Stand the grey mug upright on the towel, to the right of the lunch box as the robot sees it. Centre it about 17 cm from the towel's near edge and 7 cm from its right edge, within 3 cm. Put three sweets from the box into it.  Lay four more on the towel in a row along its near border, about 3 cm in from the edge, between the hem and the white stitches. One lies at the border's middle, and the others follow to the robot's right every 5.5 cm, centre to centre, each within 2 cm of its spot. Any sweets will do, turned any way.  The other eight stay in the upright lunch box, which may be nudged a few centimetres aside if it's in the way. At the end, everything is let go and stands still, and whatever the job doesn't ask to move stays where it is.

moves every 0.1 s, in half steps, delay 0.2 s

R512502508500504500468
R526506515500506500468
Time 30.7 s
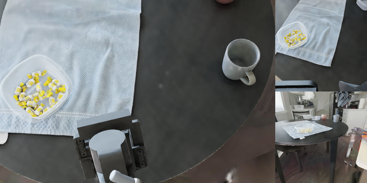C569 R486696293483570569597500524073

R554512533500512500481
R574518547498518501500
R598528566497522500500
R609532578497522500500
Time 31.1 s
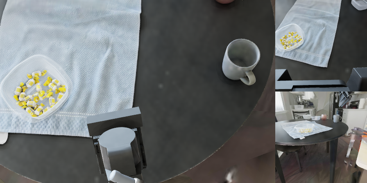C569 R492696295487570571598501518041

R617530585497524500500
R618526586500524500500
R618524589502524499500
R619526588502524499500
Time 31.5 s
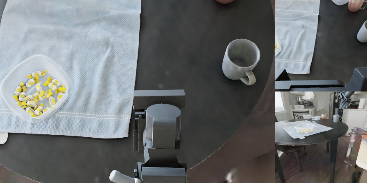C569 R511701306499572570600501500042

R622528588500524500500
R624530586500526500500
R624532584500526500500
R624534581500528500500
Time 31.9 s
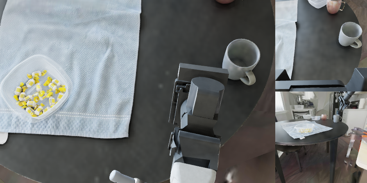C569 R529704318510572569599501486042

R613534571498526501500
R603534562497526503500
R575532541494522502500
R552534524491518502500
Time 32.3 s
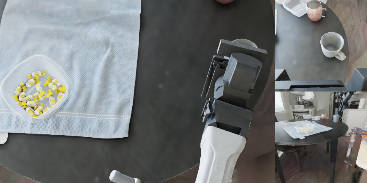C569 R550707332519571568596501472042

R524534503490512503500
R510534494488508505500
R502534490488506505500
R502534490488504505500
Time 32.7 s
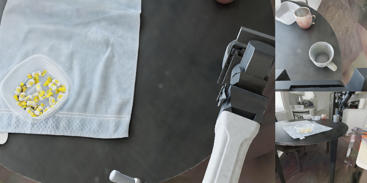C569 R560708339526569568593500464042

R502534493490504503500
R501534492490504503500
R501532492491504505500
R499522493493502504500
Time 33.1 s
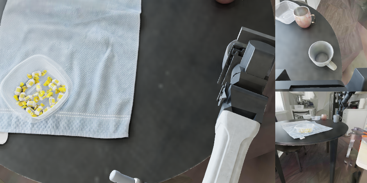C569 R561709339526570567593500463042

R499510496
hold
R501496502
R503494503
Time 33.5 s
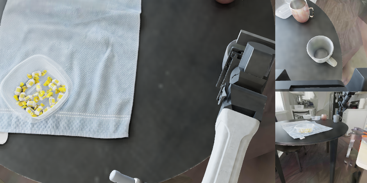C569 R560713338526573563593501462042

R503494503
R503494503
hold
hold
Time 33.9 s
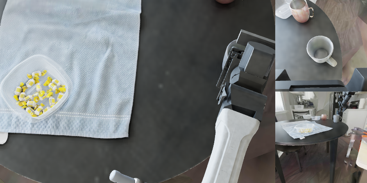C569 R560712338526573563593501462042

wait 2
R507504502503492500500
R512508505504484499500
R526514509507464499500
R534520518510448499500
R542530525514428498500
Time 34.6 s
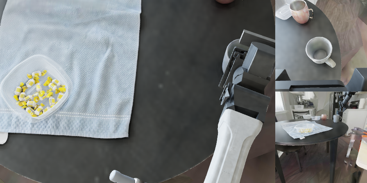C569 R562712338524572565593501464042

R544528533519414497500
R534524537524402498500
R521520537524396498500
R495540531518418500500
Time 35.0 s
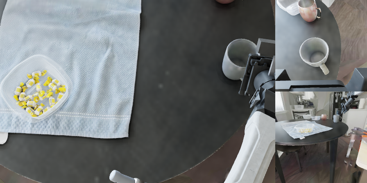C569 R574718340505569572600503490042

R472564526510440502500
R454576513501462507500
R453568525501474504500
R463552524504484502500
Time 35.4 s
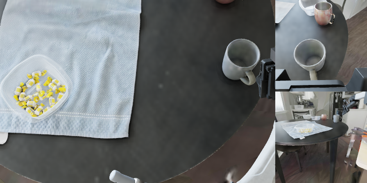C569 R582722345484563576598500521042

R471542525506488500500
R481528521507492499500
R487512519507492499500
R489506515507494499500
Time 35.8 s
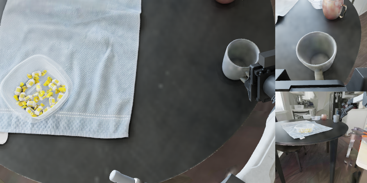C569 R577733347476564573596503528042

R486504512504494499500
R487506509503494500500
R485508507503494500500
R485508507501494502500
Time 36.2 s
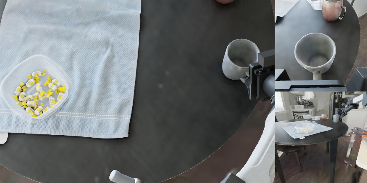C569 R578733348477563574596502529042

R488508505
R494502502
hold
hold
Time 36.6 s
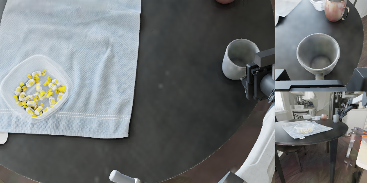C569 R576734349474562574595502531042

hold
R502500499500500500460
R502498499500500500460
R502496499500500500472
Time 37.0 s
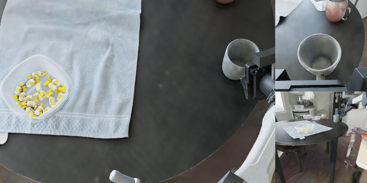C569 R575735349474562574595502532042

R504498499500502500486
R504498499500502500486
R502498499500502500486
R504490502502502499490
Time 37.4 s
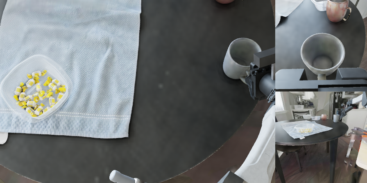C569 R575735349473561574595502532014

R505482506503502497490
R497462500
R488440495
R480416488
R470394481502502499490
R468384480
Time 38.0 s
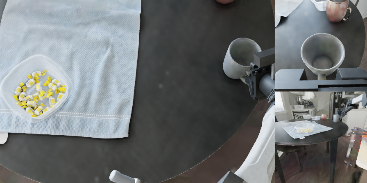C569 R575735349473561574595502532014

R470378486506500498490
R480384498512500495490
R491386508518500493490
R498390513521500490490
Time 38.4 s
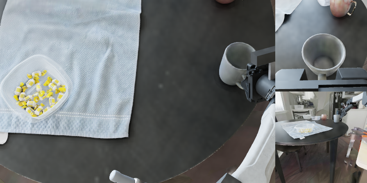C569 R571732345471567569595509531013

R500394516522500489490
R501392517524500488490
R501390520525498489490
R501396520525498489490
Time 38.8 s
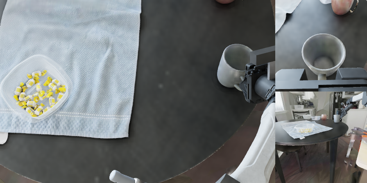C569 R570732344471568567595510530013

R501410517522498489490
R498436513518498493490
R498470510510498497490
R497506505
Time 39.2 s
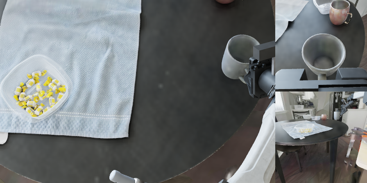C569 R571720345475564573595503530013

R497534500494498505490
R496540495492498506490
R496540495492498506490
R496540495492500506490
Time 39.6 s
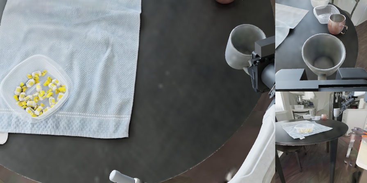C569 R571713347476560577595498531013

R499536496491500505490
R502530499494500502490
R502516499
hold
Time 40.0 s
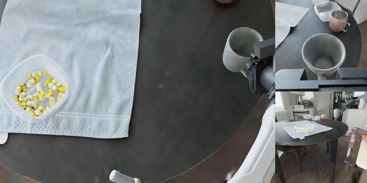C569 R570716346474561575595501532013

R503486500
R503486500
R503486500
R503486500
R503486500
R503486500
R487486500
R473488499
R441490498502504499490
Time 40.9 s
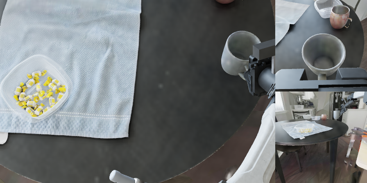C569 R570720346473562574595503532013

R415484502503506497490
R386474508508508494490
R372466517512510492490
R369464519515514490490
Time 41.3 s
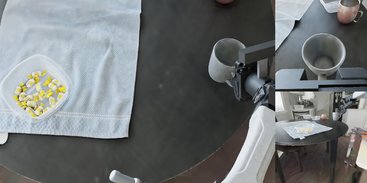C569 R559724343471565570594507532013

R373468521516518491490
R379474519515522493490
R382482519513524494490
R384484518512526495490
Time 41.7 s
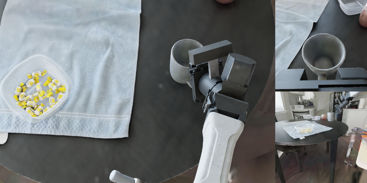C569 R532723342471565570594506533013

R382484516512526495490
R381484515512528495490
R383484513512528495490
R397490512513528497490
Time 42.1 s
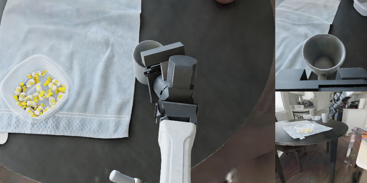C569 R508725342474566571595505530013

R414498510513526497490
R451508507513526497490
R477516509513524497490
R505520515513524497490
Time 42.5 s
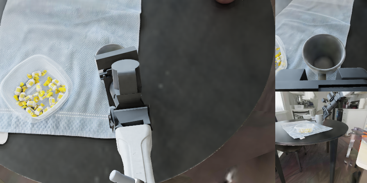C569 R484727340476566571596504529013

R518524518513522497490
R518526521513518497490
R517532523513514497490
R517526520510512497490
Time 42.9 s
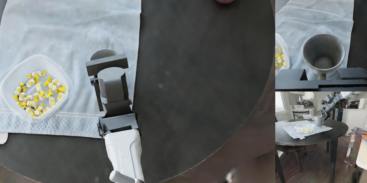C569 R481731339479566572597503525013

R516524518507512496490
R516520518505512496490
R516520515505512496490
R514522514503512497490
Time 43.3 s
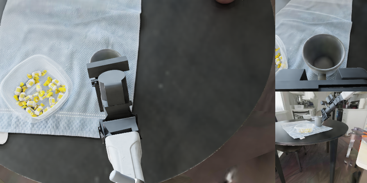C569 R481732340480563575597503523013

R516522515503512497490
R515520511503510497529
R511514504500506497529
R507510499499504498526
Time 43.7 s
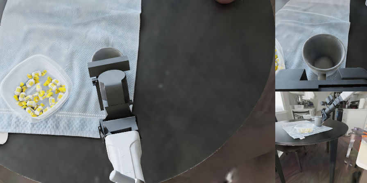C569 R482733341483562576598502521014

R505524485490502498505
R505532478485500497500
R503532476485500497500
R503532476485498497500
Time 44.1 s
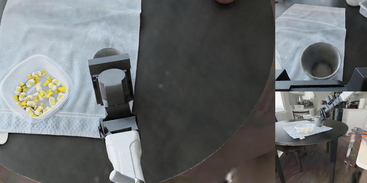C569 R483731345485557581598501518042

R502528477487498498500
R501524483490498498500
R499516490493498498500
R499506498
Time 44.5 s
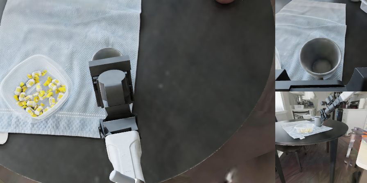C569 R483733342485561578598501518042

hold
R498496504
R497492505
R498492507
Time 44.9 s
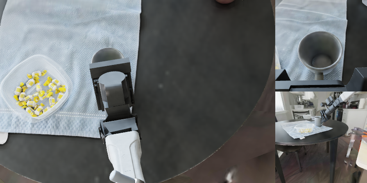C569 R484735341486563576598501518042

R500492506
R500492506
R500492506
R500492506
R500492506
R500492506
R500492506
R500494506
R498494504
R500496503
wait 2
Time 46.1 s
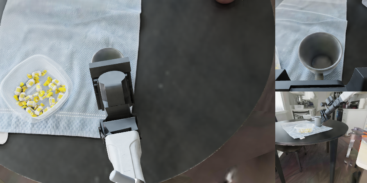C569 R483735341486563576598500518042

hold
R498494504
R498490507504500502500
R500466497
R503446485
R501406467498500501500
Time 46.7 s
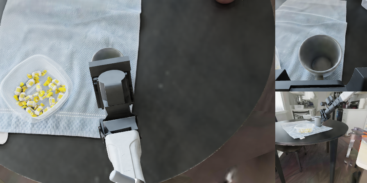C569 R483734342485562577598500518042

R498366454
R452370459494492500500
R405400463486482496500
R361462463475474492500
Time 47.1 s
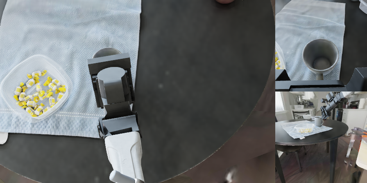C569 R483723340485562577598500519042

R349522455464470489500
R362572455454474484500
R380590455452478481500
R405586460456482482500
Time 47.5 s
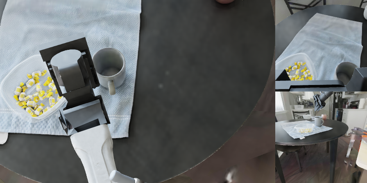C569 R459706341472560575594500535042

R424574463463484484500
R450560466471488488500
R467556470475490490500
R489544472481496493500
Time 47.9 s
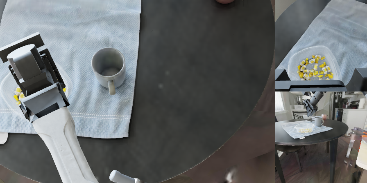C569 R441716339469572562589500546042

R499532477485498495500
R505520478489498496500
R502516480490498498500
R503516482490498498500
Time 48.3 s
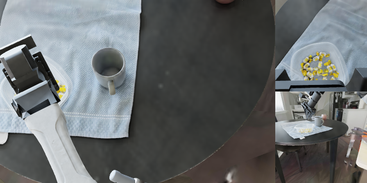C569 R437720338469577556588500548042

R503516482490498498500
R501514483492500497500
R501512489495500497500
R499508493
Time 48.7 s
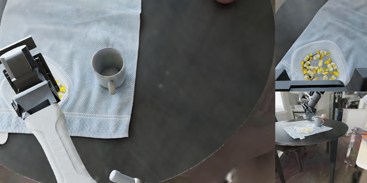C569 R437721337469578555587500549042

R499506496
R499504498
R500504500
R501504502
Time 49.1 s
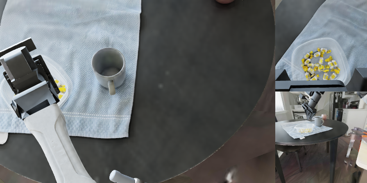C569 R437722336470579553587500549042

R501504502
R501504502
R501504502
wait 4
R493508511501500502483
R488514520501500502483
R477524541503500503495
R466522558507500505505
R461532568511500507500
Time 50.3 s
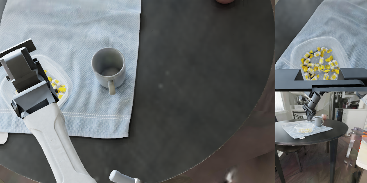C569 R436725337470580552587500549023

R462544566511500507500
R472558550507500505500
R478564539505500503500
R487550524
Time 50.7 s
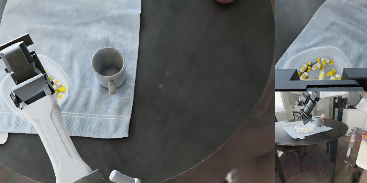C569 R431735346469578554587500549025

R488530526507500505500
R490514525511500507500
R490512522510500505500
R493506516507500505500
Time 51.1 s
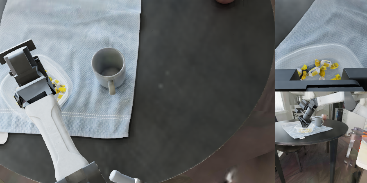C569 R430746348470580552587500549025

R496500511
R498500507
R498502507
R498502507
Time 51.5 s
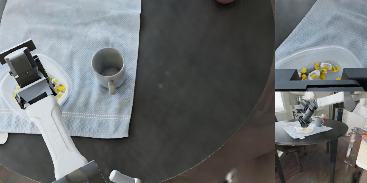C569 R429748350469578555587500549025

R500502506
R500502506
R500502503
hold
